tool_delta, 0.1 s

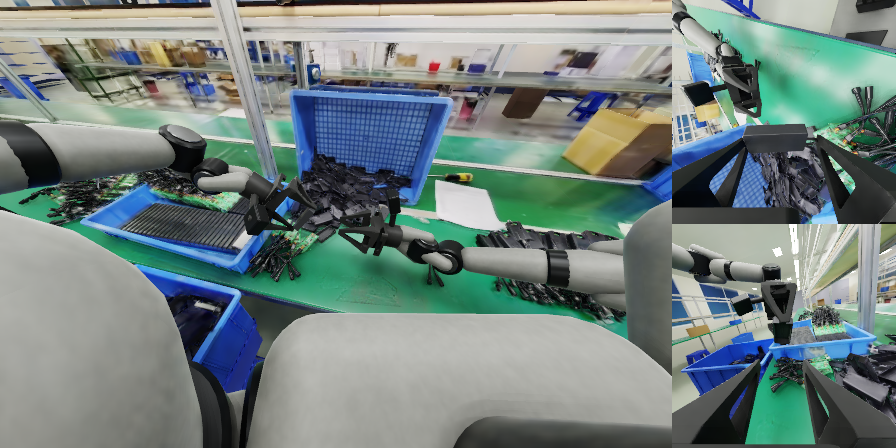R 20 326 310, -98 -18 9, 6 21 98, 51. L -84 307 322, 72 69 -2, -69 71 -15, 82. Base. Camera 482, 0 72 70, 100 0 0

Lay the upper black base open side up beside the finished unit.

R499500505499502501501 L500500500500500500459 B500500500
